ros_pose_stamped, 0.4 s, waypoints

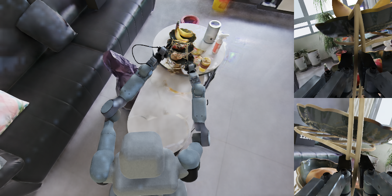R 816 -361 237, 95 20 24, 12 -94 32, 8. L 826 -236 362, 70 -69 15, -65 -71 -27, 7. Camera -83 -26 1213, 48 -1 -87, -5 -100 -2
right_pose: {position: {x: 0.8158, y: -0.3612, z: 0.2375}, orientation: {x: 0.592, y: 0.165, z: 0.787, w: 0.051}}
right_gripper: {position: 0.0082}
left_pose: {position: {x: 0.8262, y: -0.2362, z: 0.3618}, orientation: {x: 0.563, y: -0.330, z: 0.734, w: 0.187}}
left_gripper: {position: 0.0075}

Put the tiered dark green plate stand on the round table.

right_pose: {position: {x: 0.8204, y: -0.3628, z: 0.2195}, orientation: {x: 0.593, y: 0.163, z: 0.787, w: 0.048}}
right_gripper: {position: 0.0000}
left_pose: {position: {x: 0.8320, y: -0.2345, z: 0.3408}, orientation: {x: 0.565, y: -0.333, z: 0.733, w: 0.178}}
left_gripper: {position: 0.0000}
